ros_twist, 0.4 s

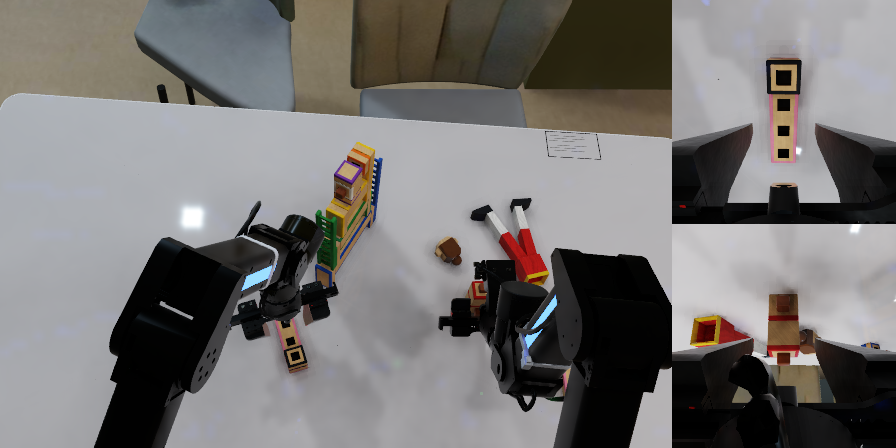R 407 -275 64, 69 -2 -72, 3 100 0, 58. L 381 46 58, -2 -2 -100, -27 96 -1, 58. Camera 6 -11 1023, 50 -2 -86, -4 -100 1

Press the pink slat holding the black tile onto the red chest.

right_twist: {linear: {x: -0.001, y: 0.002, z: -0.003}, angular: {x: 0.00, y: 0.01, z: 0.00}}
right_gripper: {position: 0.059}
left_twist: {linear: {x: -0.002, y: 0.001, z: -0.001}, angular: {x: -0.02, y: -0.01, z: 0.01}}
left_gripper: {position: 0.059}
